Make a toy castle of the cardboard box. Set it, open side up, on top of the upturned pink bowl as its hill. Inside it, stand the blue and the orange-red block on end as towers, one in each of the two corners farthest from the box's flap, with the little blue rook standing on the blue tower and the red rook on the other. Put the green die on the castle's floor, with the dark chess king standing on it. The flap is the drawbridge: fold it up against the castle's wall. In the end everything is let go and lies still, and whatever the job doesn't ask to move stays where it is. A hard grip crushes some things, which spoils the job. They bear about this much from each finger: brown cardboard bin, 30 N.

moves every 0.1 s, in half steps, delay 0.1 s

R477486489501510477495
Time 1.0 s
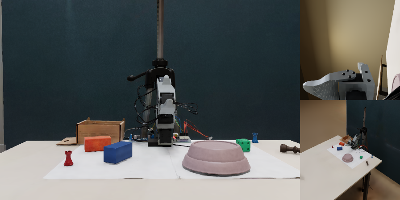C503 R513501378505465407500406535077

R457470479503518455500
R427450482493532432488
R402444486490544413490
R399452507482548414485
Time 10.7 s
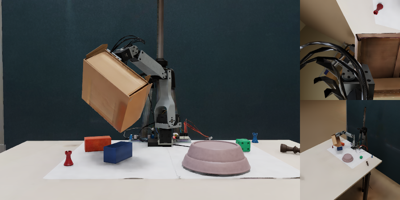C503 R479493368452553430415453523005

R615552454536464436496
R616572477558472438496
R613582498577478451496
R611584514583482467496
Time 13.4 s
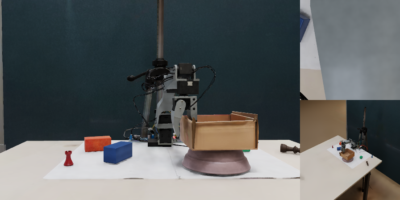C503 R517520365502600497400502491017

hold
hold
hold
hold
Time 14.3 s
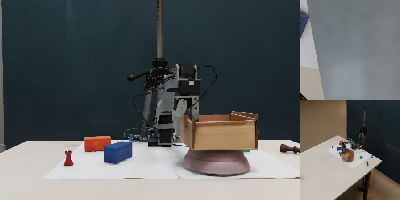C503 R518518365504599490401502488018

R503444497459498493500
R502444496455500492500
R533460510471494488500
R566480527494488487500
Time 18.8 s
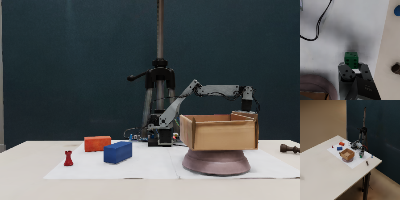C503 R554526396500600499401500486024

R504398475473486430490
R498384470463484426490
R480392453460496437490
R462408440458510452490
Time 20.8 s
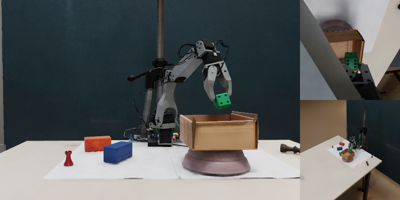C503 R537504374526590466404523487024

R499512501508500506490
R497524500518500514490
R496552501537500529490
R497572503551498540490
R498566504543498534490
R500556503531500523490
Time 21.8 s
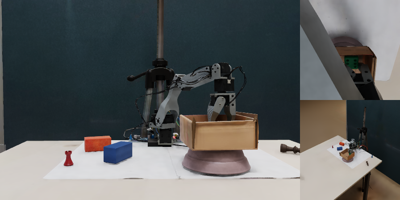C503 R536519374504600496401503490024

R498506504505500503508
R498506504507500505500
R498506504
R498504504
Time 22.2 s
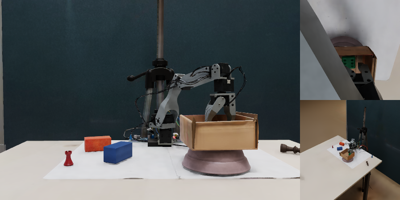C503 R536519374504600496401503490032

R499504501
hold
hold
R501498501
R504494502501496501500
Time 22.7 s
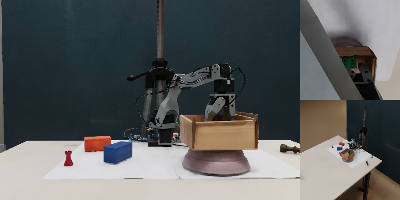C503 R536519374502600498401502490032

R504470499485498489500
R506446495467500475500
R506432495457500466500
R506434495454502463500
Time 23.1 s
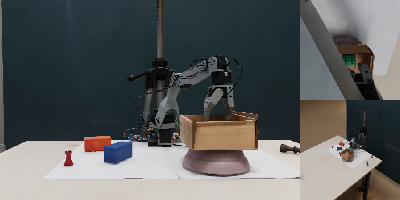C503 R536512375511598486401510489032

R481458485460484482500
R459484475467468505500
R428498476473458527500
R411498478466448541500
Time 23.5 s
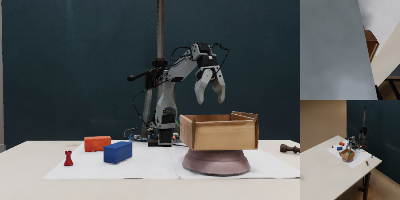C503 R528507370518591463408503462032

R404502489469448549500
R401510500475450557500
R401518515484454563500
R405526526492460569500
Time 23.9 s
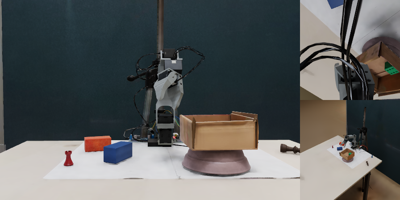C503 R507508369497586449440457432032

R410530540503462572500
R416530553515466575500
R425530564527468575505
R434530570539470575505
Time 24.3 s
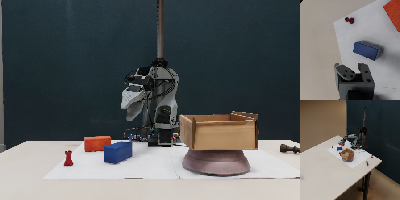C503 R488515379463579451495446416033

R446530578553472568505
R458530583563476559500
R473522566555482544500
R487518552545490527500
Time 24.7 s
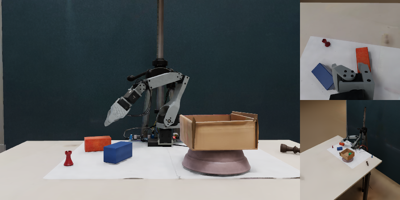C503 R478520395436572474530492405037

R493508528525496516500
R498502507
hold
hold
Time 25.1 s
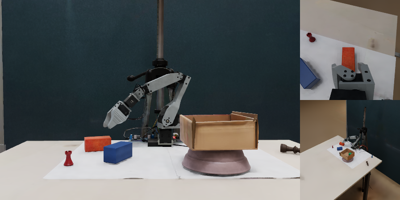C503 R478522398432571480532504405037

R503520500503498500500
R507544502503496497500
R510548502503498492500
R504538502
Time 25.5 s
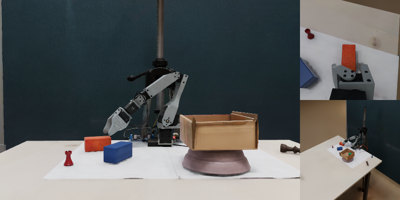C503 R478528398432570479534505406037

R501522501
R504514502
R500504500500500500462
R501504501500500497462
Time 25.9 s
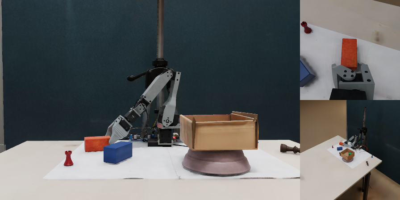C503 R478531398432571479534505406031

R500502500500502500470
R500502500500500500473
R501502501501500499473
R501502501501500499473
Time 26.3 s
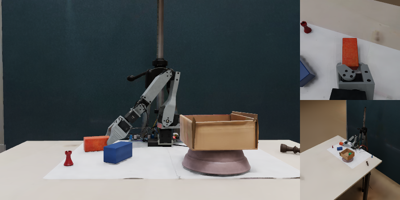C503 R478531398432570479534505406028

R500482500500500500490
R499460499500498503490
R497454476477504499490
R497454454453514496490
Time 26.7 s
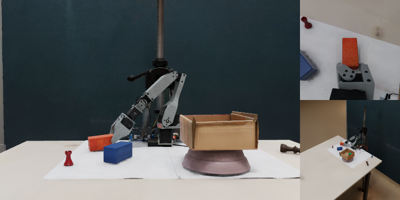C503 R481529398440577479531498405028

R506440431433520482490
R516428413418524468490
R532424410422522457490
R548428412427520442490
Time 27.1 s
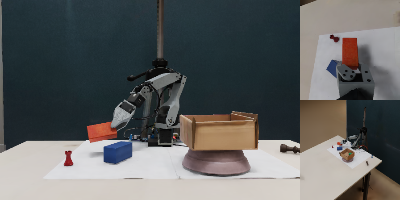C503 R486518382455575451501446416028

R563426417438522430490
R577426427447520422490
R587426439457522415490
R598426448467520409490
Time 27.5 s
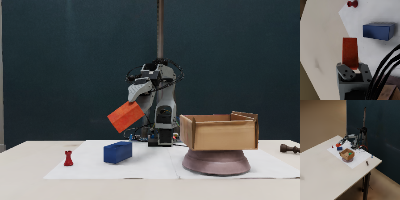C503 R502506367487573432445438444028

R607434464480522405490
R616446477493524399490
R598462490499518418490
R577476499502512436490
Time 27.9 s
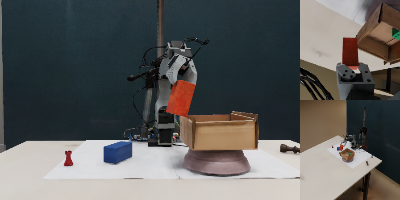C503 R523498361520569430409487461028

R538484501499506469490
R511484501492498491490
R501484501490500495490
R500486500490500495490
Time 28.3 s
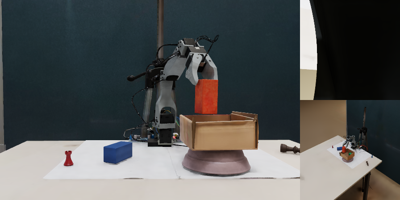C503 R528498362526569433407499463028

R501486499492500497490
R501484501490500495490
R500490500495500497490
R500496500
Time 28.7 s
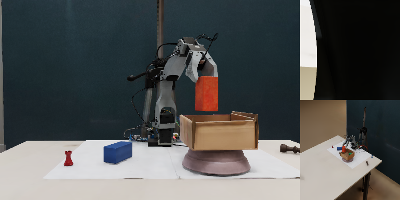C503 R528497362527567431407499463028

R500496500
hold
hold
hold
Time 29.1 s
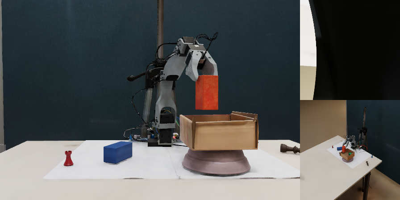C503 R528496362527566430407499463028

hold
R496514501510504502490
R490528501520508504490
R493550501514504504490
R494566500505502503490
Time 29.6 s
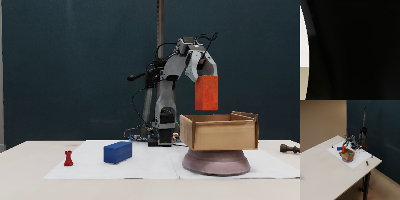C503 R527499361526568431406501465028

R493568501504502502490
R492564499507504502490
R494544502508504503490
R496524504507502502490
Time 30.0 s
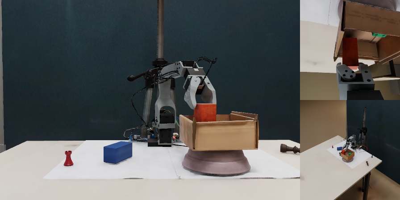C503 R527509360525568431406501466028

R496512504504502502514
R497508503501502501510
R497506503501500501509
R496512504507502502500
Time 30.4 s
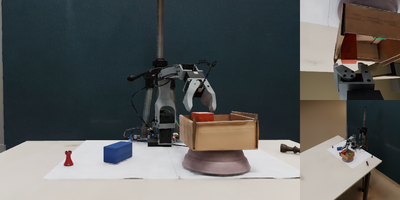C503 R527509360525566430406501467036

R497512503507502502500
R497512503508500503500
R497510503505500503500
R499506501
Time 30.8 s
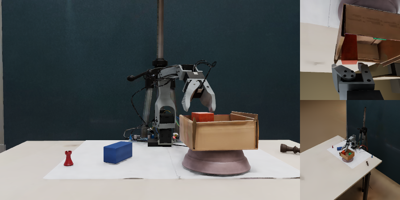C503 R526510360525568430406501467037

R500504503
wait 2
R503498503
R507494505499496499500
R504470510
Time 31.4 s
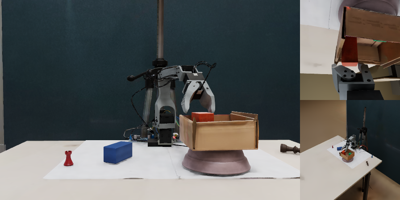C503 R526510361525568431406501467037

R498450515
R468466515493512501500
R438496518494528505500
R413524540504544507500
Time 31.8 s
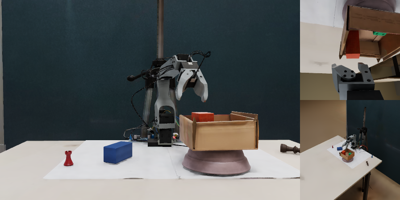C503 R519506365516570430403499477037

R400538556509558510500
R400550559511566509500
R406562554512570505500
R426558547513560502500
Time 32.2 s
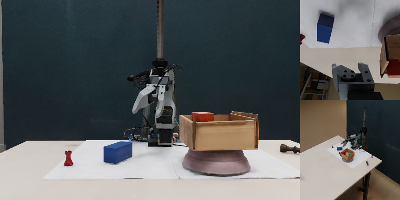C503 R497516376478575437404493526037

R448548538513544499500
R475526520507522499500
R497510505504504499500
hold
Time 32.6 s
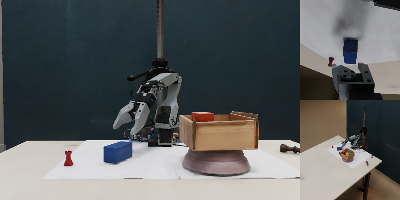C503 R491522381466577446411492544037

hold
R500522500
R503544500503496500500
R504546504507496496500
